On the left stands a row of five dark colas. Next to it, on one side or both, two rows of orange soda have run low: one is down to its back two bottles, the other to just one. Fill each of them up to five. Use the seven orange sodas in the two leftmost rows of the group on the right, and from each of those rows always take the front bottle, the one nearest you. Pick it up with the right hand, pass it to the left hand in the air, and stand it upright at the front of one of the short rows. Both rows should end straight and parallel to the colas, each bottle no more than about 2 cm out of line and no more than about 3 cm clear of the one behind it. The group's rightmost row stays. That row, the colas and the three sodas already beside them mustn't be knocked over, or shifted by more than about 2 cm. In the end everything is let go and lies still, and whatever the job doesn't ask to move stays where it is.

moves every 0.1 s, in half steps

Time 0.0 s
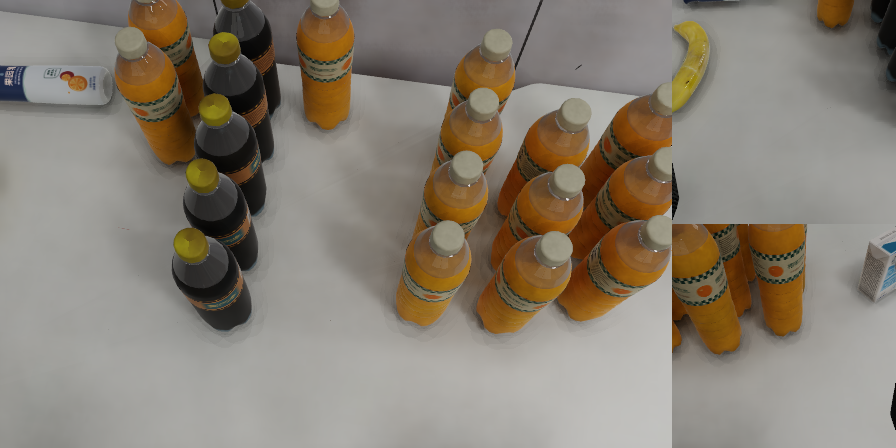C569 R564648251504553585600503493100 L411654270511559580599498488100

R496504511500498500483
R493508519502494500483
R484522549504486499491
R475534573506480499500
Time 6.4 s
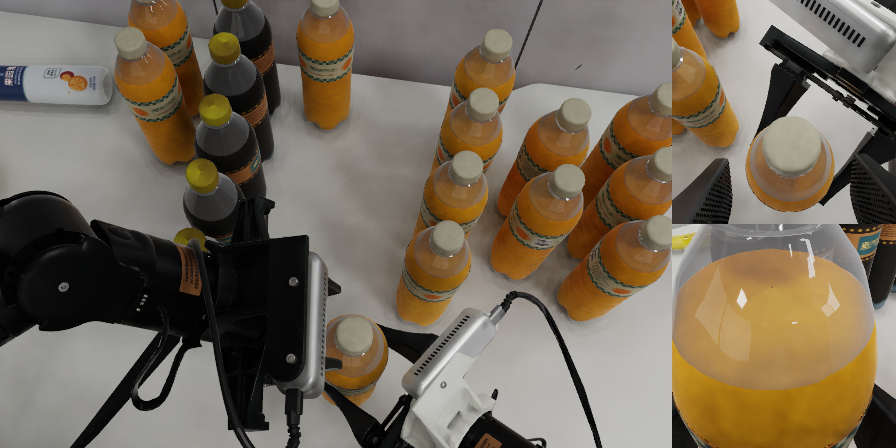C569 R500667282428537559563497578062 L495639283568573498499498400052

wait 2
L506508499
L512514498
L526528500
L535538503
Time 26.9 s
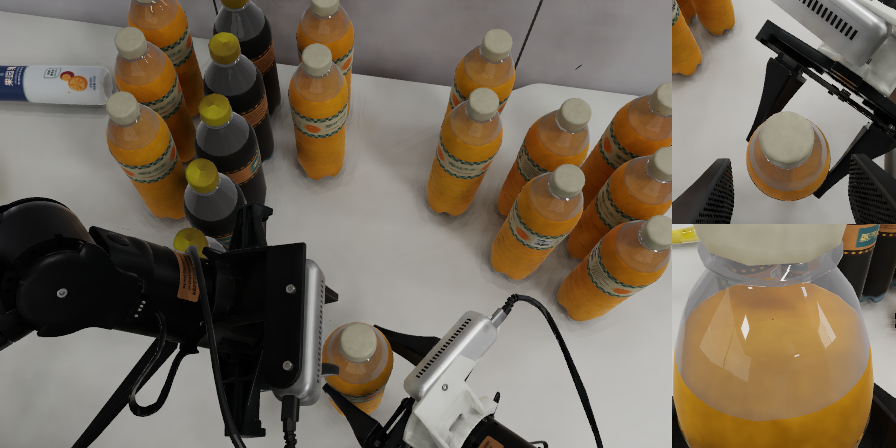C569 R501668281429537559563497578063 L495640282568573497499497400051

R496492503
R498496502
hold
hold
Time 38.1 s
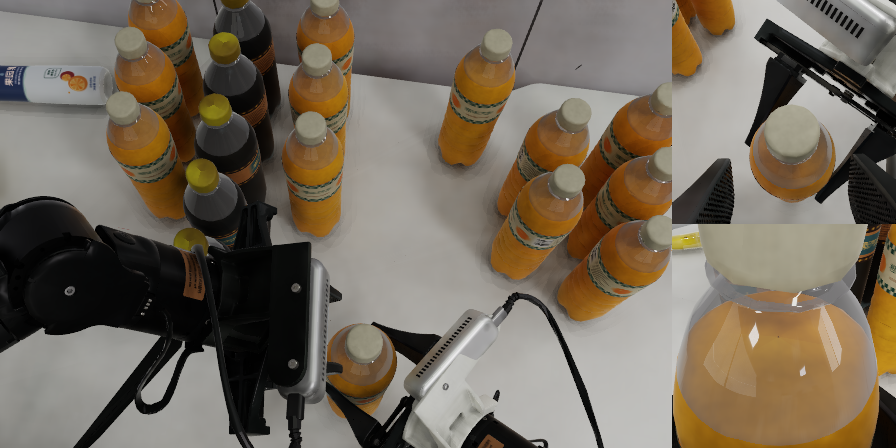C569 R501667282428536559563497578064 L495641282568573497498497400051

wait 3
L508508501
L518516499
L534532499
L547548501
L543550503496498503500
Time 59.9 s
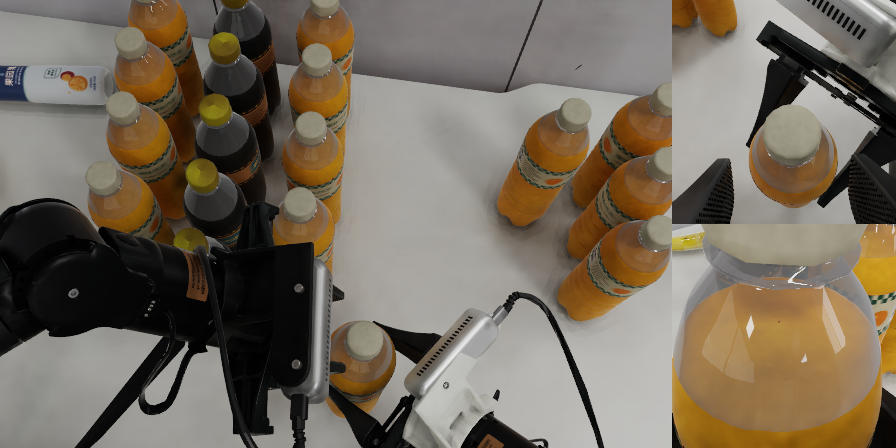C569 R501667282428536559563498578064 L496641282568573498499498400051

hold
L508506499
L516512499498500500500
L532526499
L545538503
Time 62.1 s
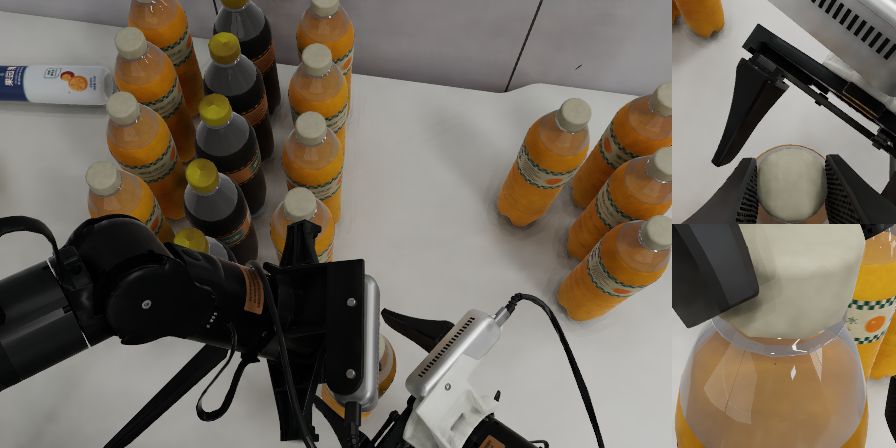C569 R501667281428536560563497577095 L503648281567574495498495400029

R536502470 L478498503502494500490
R541494465 L466502505500490500490
R537496480500504502500 L450506506500486502490
R532498497500510502500 L438508508500484502490
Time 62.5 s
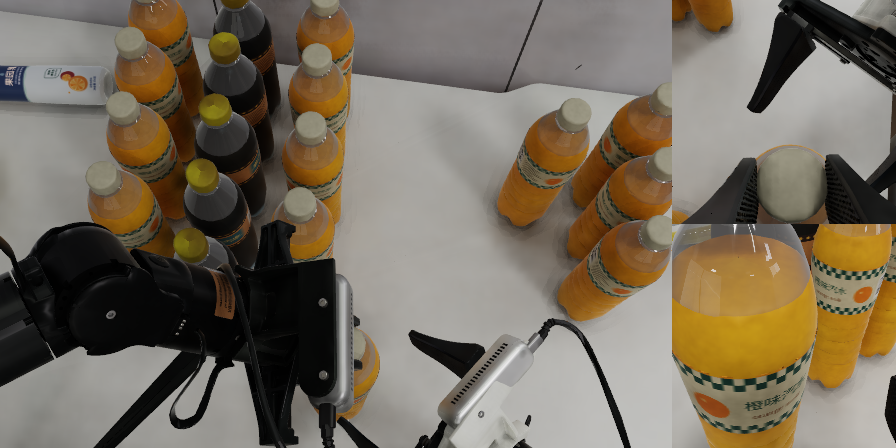C569 R507667277429536560564497577095 L498647281568573499503496400029

R539502526500524502500 L424508508500480502490
R550504549502536502500 L414506508500476502490
R564508573502552502488 L402506505500472502490
R570510586502560502488 L393508505500468502490
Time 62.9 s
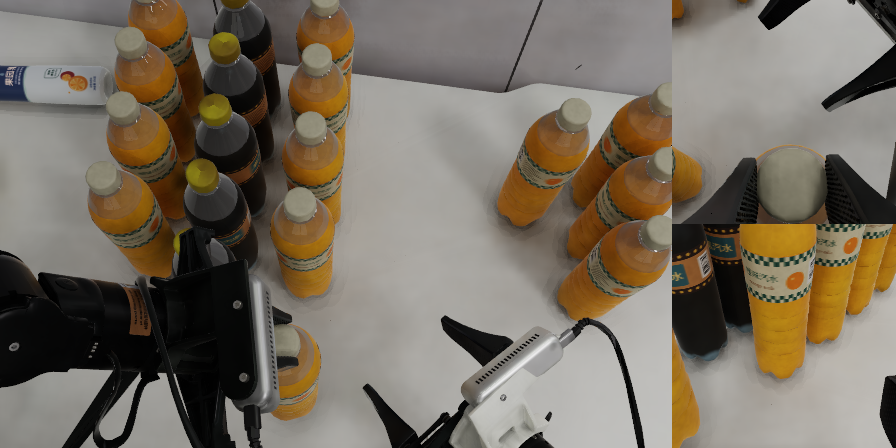C569 R515670284443537573578497562087 L484646281568573508516497401029

R572508594502566502493 L389510503501466504490
R568502597504566501500 L387512502499466504490
R564496597508566501500 L388520508499462504490
R563494593508568501500 L388526512499460504490
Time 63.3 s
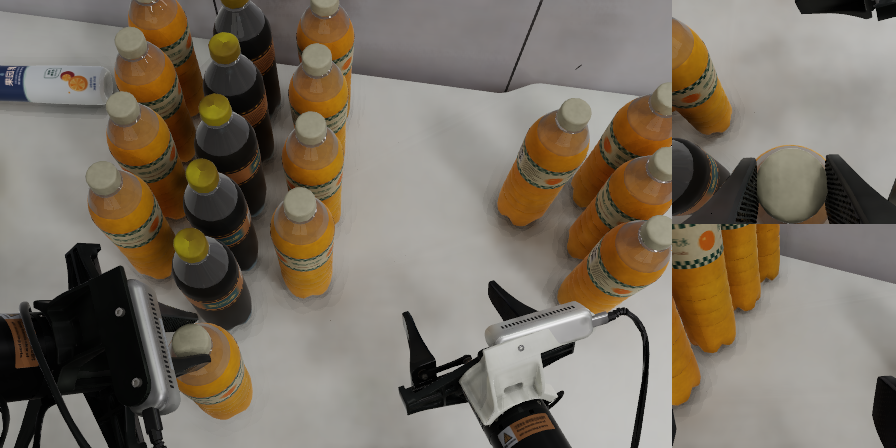C569 R526673298473539588595497531084 L465646281565572523536497407029

R561494590508568501500 L395532525499456504490
R560496586506568501500 L398532534497454505490
R560498582506566501500 L413532550499454504490
R559498578506566501500 L425530561499458504490
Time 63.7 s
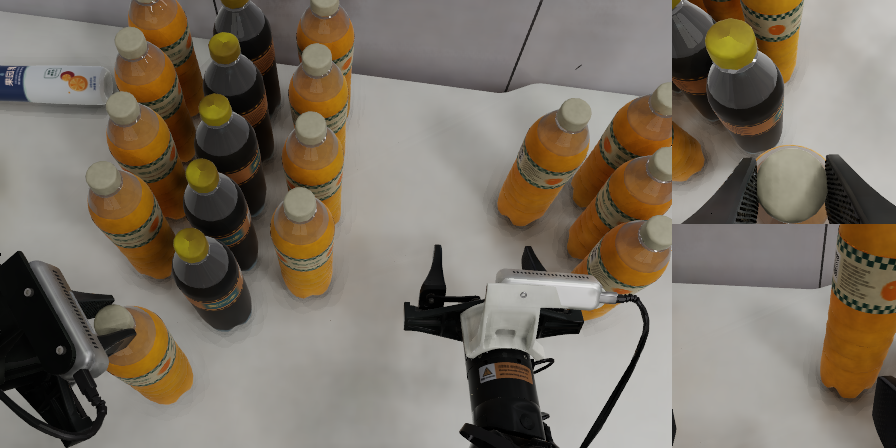C569 R534675311507538592600496494084 L449649287556573539559498420029

R556498572506564499500 L443528564498464502490
R555500568506562499500 L456524566500468500490
R550500557504554499500 L467522560500474500490
R544498548504546499500 L474522553498478500490
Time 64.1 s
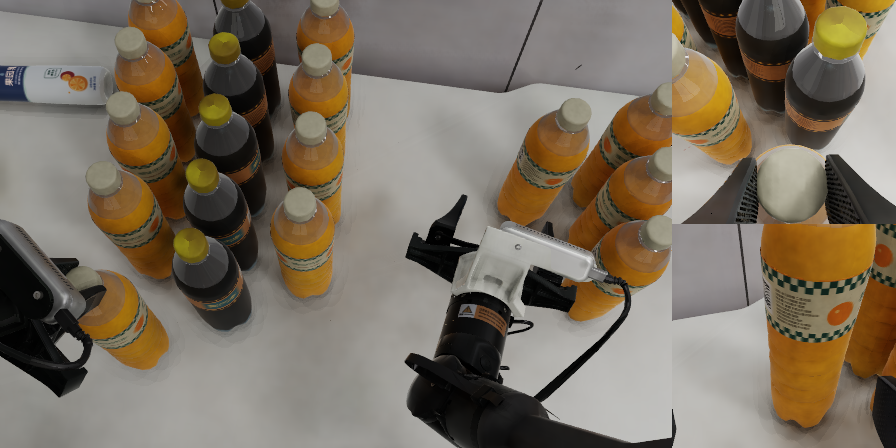C569 R541677322535537586593496464084 L441651296548573549572499431029

R534496533504534499500 L482520539496484503490
R524492523504524499500 L488520528496490503490
R516490514504514497500 L493518517496492503490
R509488509504508497500 L494516513
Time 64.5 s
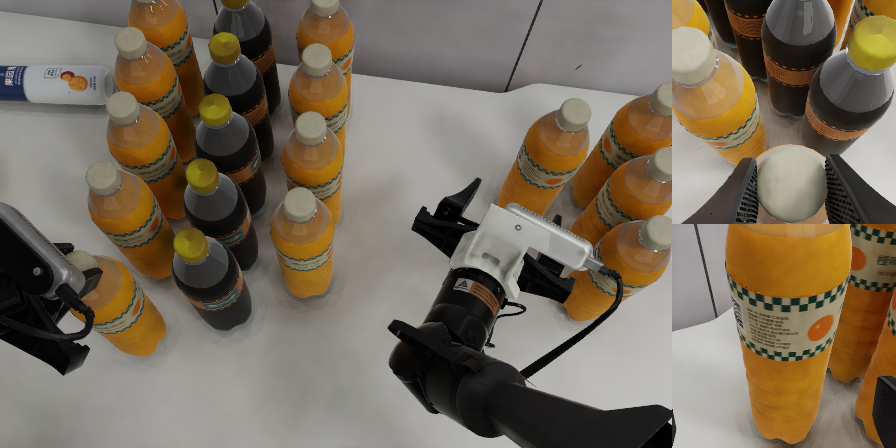C569 R544678325545537581588495453084 L440652299546572552576498435029

R507488507 L496514511
R505488507 L495516509
R505488507 L497516507
R505488507 L497514507
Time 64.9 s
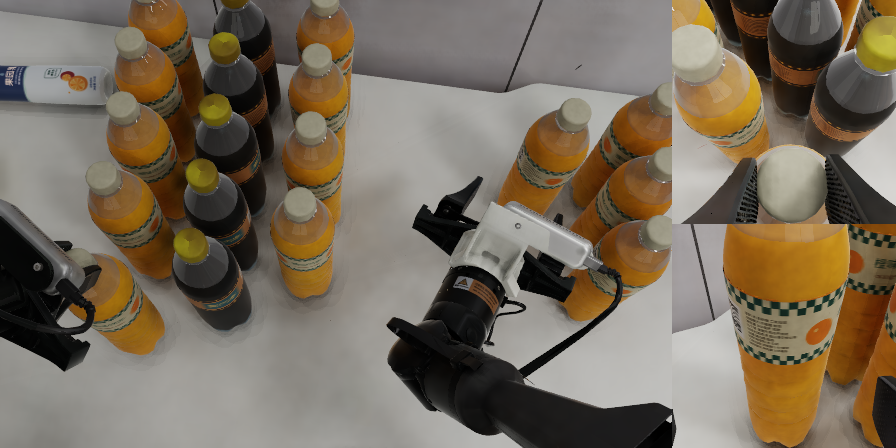C569 R544677325546536581588495452084 L440652300545573552577498436029

R505490505 L497512507
R503494504 L499508504
L498506502
hold
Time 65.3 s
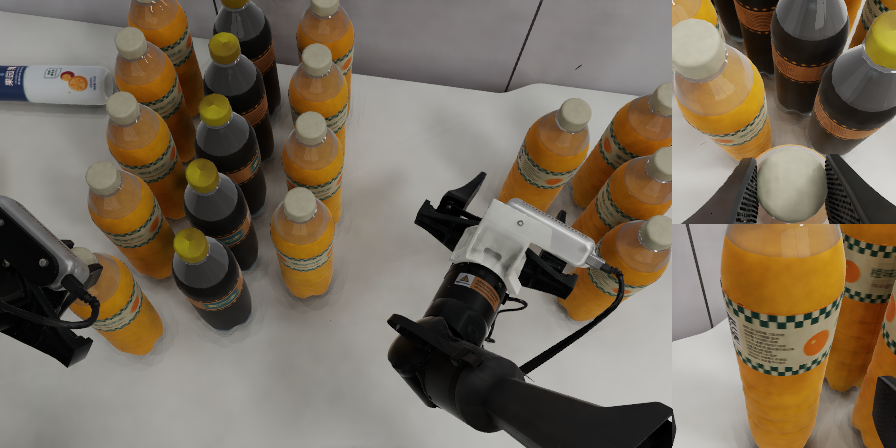C569 R545676325547535581587495451084 L439654300544574551577498436029

hold
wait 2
R506500509 L499504504
R513500516500502500500 L500510510502502498490
R529500540500506500500 L500514512
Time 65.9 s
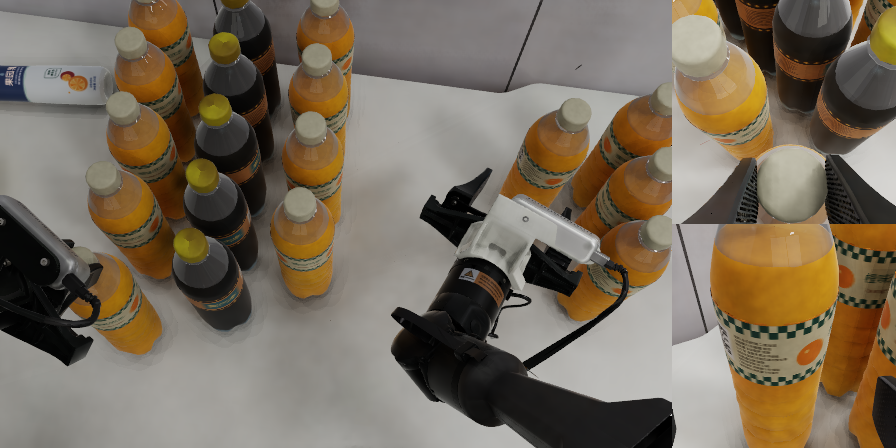C569 R547676327549534580586495449084 L439655301544574551576499436029

R540502560500510500500 L500516514503500495490
R541502568498510502500 L502514510
R539504565498508500500 L501510506
R526504547 L502510502
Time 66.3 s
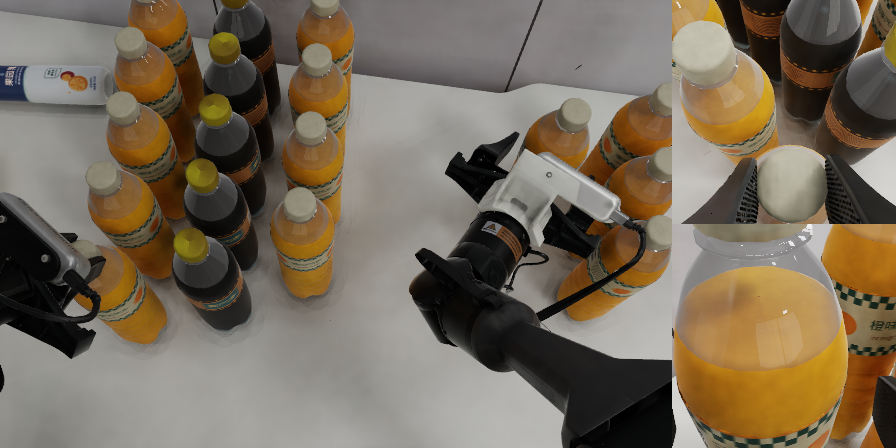C569 R555676337555534576582496443084 L439656303545572553577499436029

R515504532498502500500 L502510498
R503504518498498502466 L501510496498502498523
R496502511498496502466 L501510496498502498523
R495504505498496502479 L501510494496502501517
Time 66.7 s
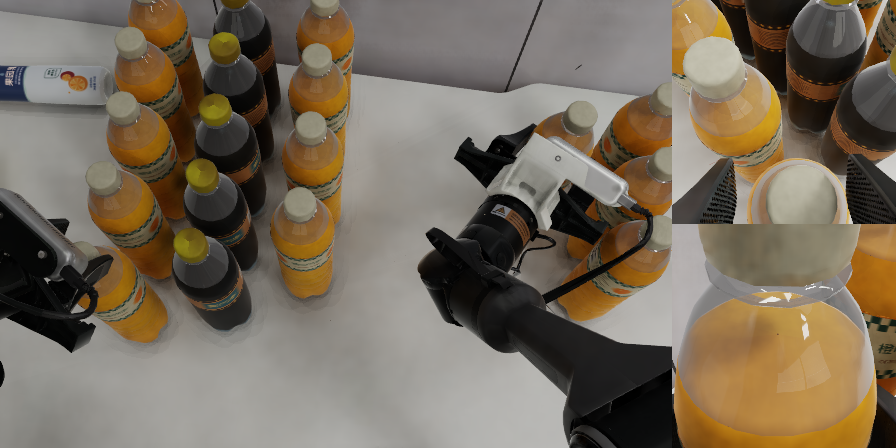C569 R557676340556534575581496442064 L439655305546569555577500436049

R492504503498496500486 L502516486492502501500
R492504503498496502486 L502518486492502501500
R492504503498496502486 L500516488492502501500
R494504501 L500514488494502503500
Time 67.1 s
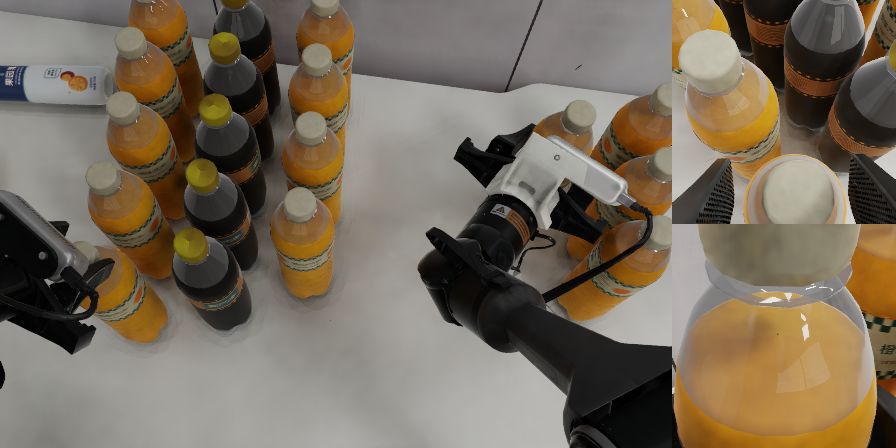C569 R556676340556534576581495442064 L439656304546570554577499436051

R492494499 L501504492
R489482498500496502490 L501494496
R471462482500482502490 L506470497498504500500
R452442465500470502490 L510450498500506500500
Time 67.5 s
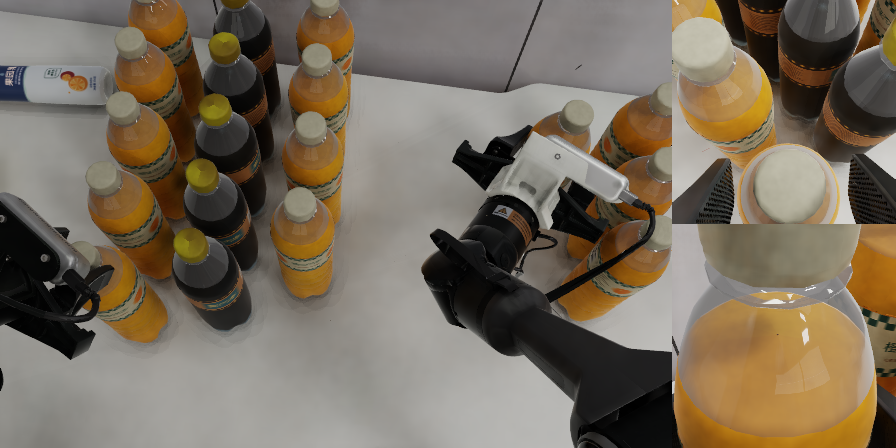C569 R555676339551538577584495446064 L439655303546572552576498435051

R430434444502456502490 L527428494502516500500
R417428436508444499490 L541420487502522500500
R417430434514440498490 L563426478500532500500
R421436434518440499490 L580436471498538500500
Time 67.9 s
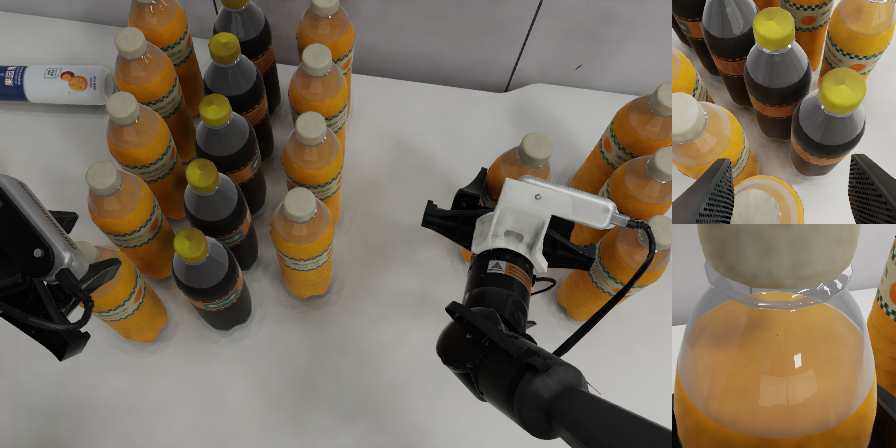C569 R542673327524543587597494476064 L447642300553571546567499425051

R422444431518440501490 L594460465498544500500
R422450429518438501490 L599476462498546500500
R420450430519438503490 L603490461500546502500
R418450430519438505490 L604494463500544502500
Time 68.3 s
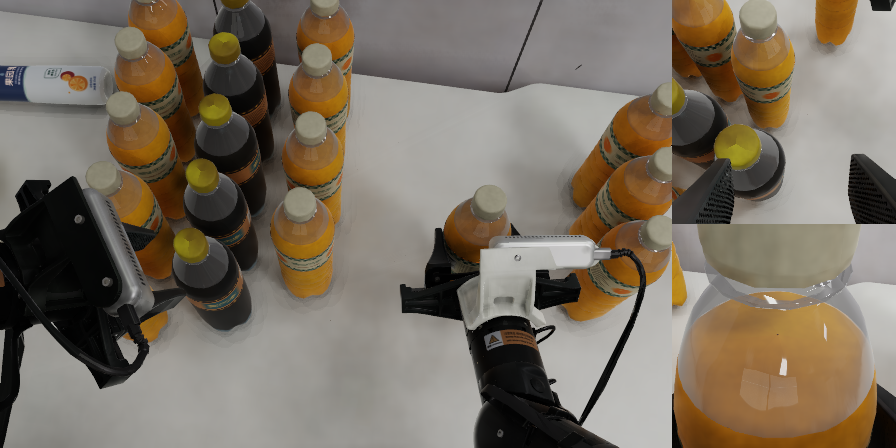C569 R530673313492544589599495511064 L463640294562573529545497411051

R414450429519438507490 L606496463502544502500
R411450427520438509490 L606492465504542497500
R409448423520438509490 L606492467504542497500
R409448421518438511490 L604492467504540497500
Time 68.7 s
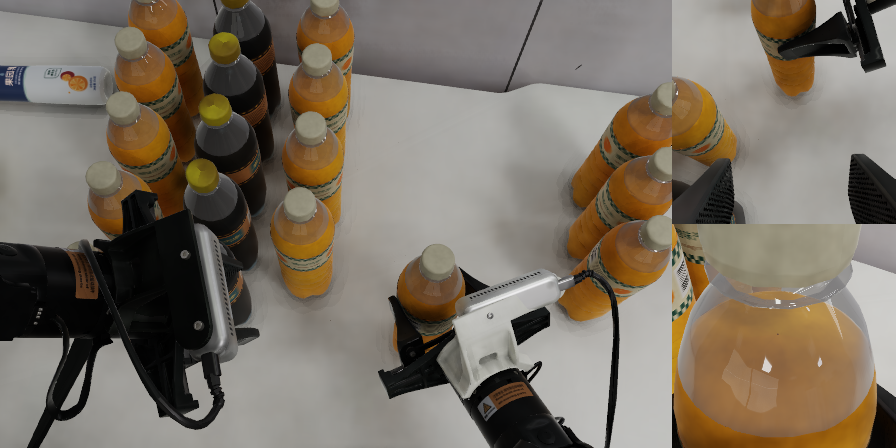C569 R517674298461545580589496545064 L479641287565575512522497403051

R411446425518440513490 L594490469503536495500
R413446427517442516490 L585488472503532495500
R422446440517450516490 L570488479503526495500
R431444448517458518490 L560488480501522496500
